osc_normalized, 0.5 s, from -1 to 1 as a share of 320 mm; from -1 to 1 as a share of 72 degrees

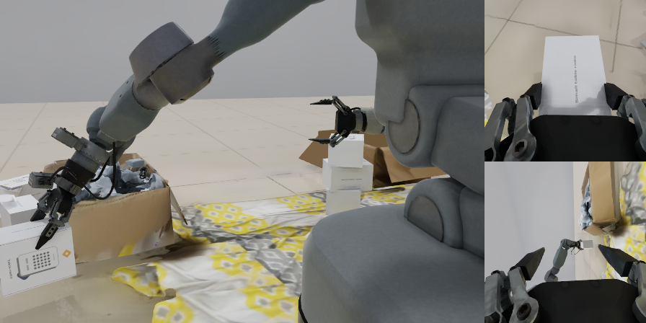R 398 104 361, 11 99 0, 0 0 -100, 101. L 174 809 161, -28 57 -77, 90 44 0, 86. Camera -746 537 554, 95 -20 -25, -20 -98 0

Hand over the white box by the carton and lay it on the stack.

[0.000, 0.000, 0.000, 0.000, 0.000, 0.000, -1.00, 0.048, -0.117, 0.045, 0.176, 0.095, -0.192, -0.26]
